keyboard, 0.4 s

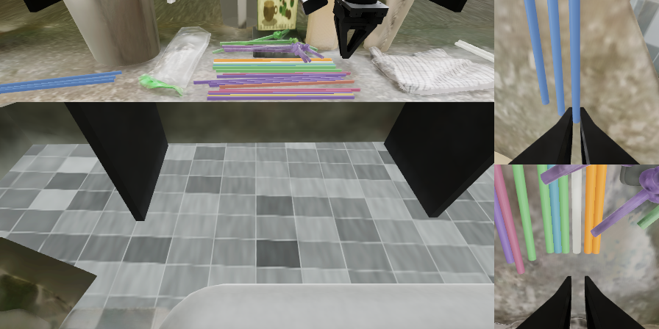R 208 199 525, 0 100 0, -3 0 100, 11. L -492 209 372, -7 97 24, 26 25 -93, 6. Base. Camera 225, 0 72 70, 100 0 0

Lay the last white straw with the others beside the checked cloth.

R> a8 f10 s1 L> a1 s1 z13
